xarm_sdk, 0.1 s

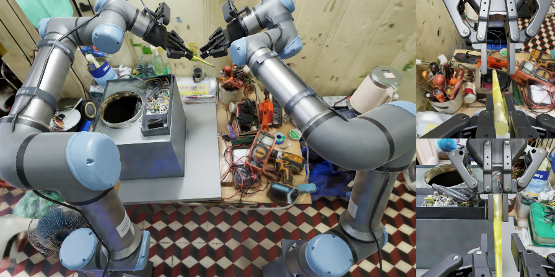R 622 12 452, -7 83 -55, 100 9 0, 28. L 619 64 446, 7 -77 -64, -100 -9 0, 13. Camera -108 -33 999, 55 3 -84, 3 -100 -1
right.set_servo_cartesian([622.2, 11.7, 452.0, -179.8, -56.9, 94.9])
right.set_gripper_position(269)
left.set_servo_cartesian([618.5, 64.2, 446.0, -179.8, -50.2, -85.3])
left.set_gripper_position(130)

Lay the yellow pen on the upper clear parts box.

right.set_servo_cartesian([623.1, 4.8, 447.9, -179.9, -63.0, 94.9])
right.set_gripper_position(268)
left.set_servo_cartesian([619.3, 60.1, 455.2, -179.7, -50.2, -85.3])
left.set_gripper_position(0)
